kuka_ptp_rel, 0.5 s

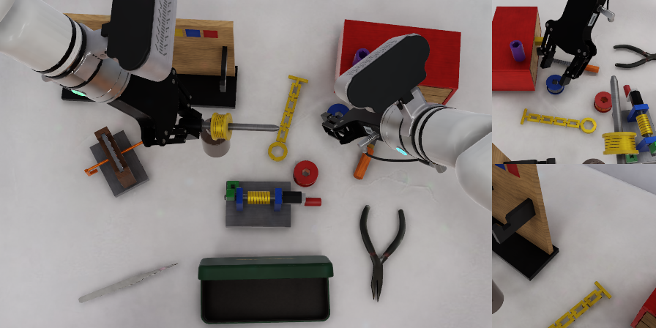R joints 48 98 -133 -60 -118 -39 177, 472 -81 52, 40 35 -85, 64 -77 -1, 41. L joints -59 -102 76 34 122 90 -94, 414 109 131, -2 -50 -87, -100 4 0, 16. Camera 157 26 916, 26 2 -96, 7 -100 0

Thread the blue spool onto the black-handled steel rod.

R: PTP_REL {A1 0.15, A2 2.13, A3 -0.12, A4 4.04, A5 1.08, A6 1.84, A7 -2.34}
R: GRIP(40.2)
L: GRIP(0.0)
